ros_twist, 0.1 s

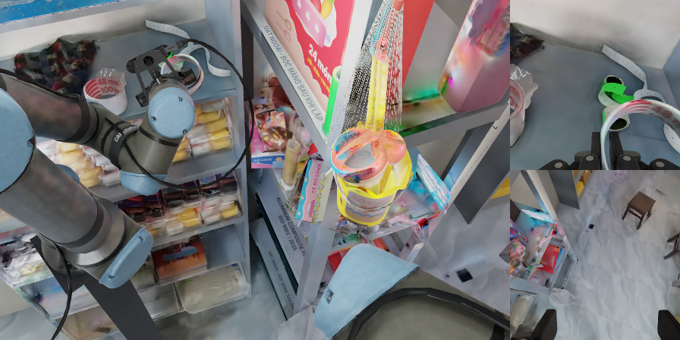R 371 -370 657, 46 0 -89, -1 -100 0, 88. L 334 423 430, 38 76 -54, 93 -30 23, 11. Camera -20 -288 1197, 37 43 -82, 75 -66 0

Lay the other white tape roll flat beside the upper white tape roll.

right_twist: {linear: {x: 0.000, y: 0.000, z: 0.000}, angular: {x: 0.00, y: 0.00, z: 0.00}}
right_gripper: {position: 0.088}
left_twist: {linear: {x: -0.050, y: 0.197, z: 0.024}, angular: {x: 0.10, y: 0.17, z: -0.04}}
left_gripper: {position: 0.000}
